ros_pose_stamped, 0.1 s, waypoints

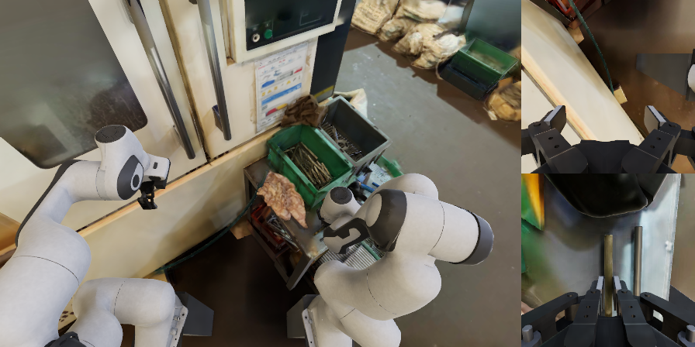R 342 -332 31, 6 -7 -100, -81 -58 -1, 9. L 331 304 314, 2 -1 -100, -100 0 -2, 85. Camera -84 -48 1138, 53 0 -85, 2 -100 1
right_pose: {position: {x: 0.3424, y: -0.3321, z: 0.0309}, orientation: {x: 0.888, y: -0.458, z: 0.043, w: 0.016}}
right_gripper: {position: 0.0092}
left_pose: {position: {x: 0.3309, y: 0.3042, z: 0.3142}, orientation: {x: -0.708, y: 0.706, z: -0.010, w: 0.001}}
left_gripper: {position: 0.0849}

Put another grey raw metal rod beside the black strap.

right_pose: {position: {x: 0.3451, y: -0.3338, z: 0.0281}, orientation: {x: 0.886, y: -0.461, z: 0.040, w: 0.016}}
right_gripper: {position: 0.0000}
